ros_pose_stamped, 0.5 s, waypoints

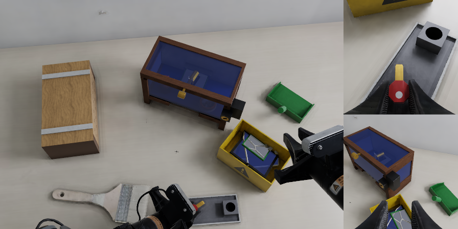R 260 -236 275, 85 22 -47, 25 -97 -1, 25. L 205 -41 28, 36 -68 -64, -89 -45 -2, 21. Camera 4 33 950, 44 -6 -89, -13 -99 0
right_pose: {position: {x: 0.2602, y: -0.2359, z: 0.2751}, orientation: {x: -0.852, y: -0.105, z: -0.509, w: 0.066}}
right_gripper: {position: 0.0251}
left_pose: {position: {x: 0.2047, y: -0.0410, z: 0.0277}, orientation: {x: 0.768, y: -0.478, z: 0.368, w: 0.217}}
left_gripper: {position: 0.0209}

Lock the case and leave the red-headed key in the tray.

right_pose: {position: {x: 0.2602, y: -0.2361, z: 0.2750}, orientation: {x: -0.852, y: -0.105, z: -0.509, w: 0.066}}
right_gripper: {position: 0.0259}
left_pose: {position: {x: 0.2047, y: -0.0401, z: 0.0176}, orientation: {x: 0.772, y: -0.473, z: 0.366, w: 0.217}}
left_gripper: {position: 0.0090}
